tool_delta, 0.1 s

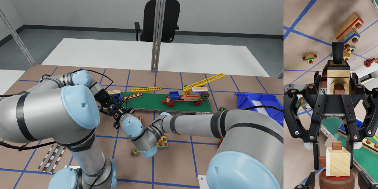R -108 736 497, -25 71 66, 69 -34 63, 68. L -131 722 507, 68 61 -41, 68 -31 66, 43. Camera 897, 1 74 67, 100 -1 0

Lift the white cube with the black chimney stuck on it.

R500500484500500500499 L500500500500500500460
